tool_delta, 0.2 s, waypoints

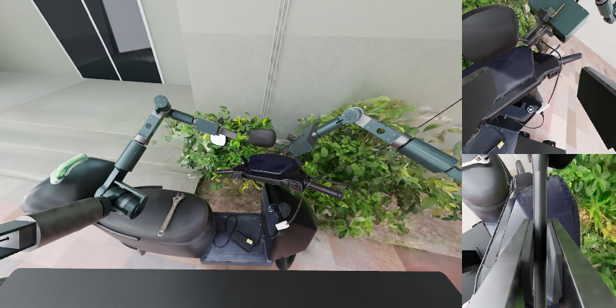R 257 477 513, -49 82 29, 55 3 84, 8. L 9 381 507, 94 34 -8, 11 -51 -85, 62. Base. Camera 1624, 0 70 72, 100 -1 0

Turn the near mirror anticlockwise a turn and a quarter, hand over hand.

R501488494512499485492 L500500500500500500501
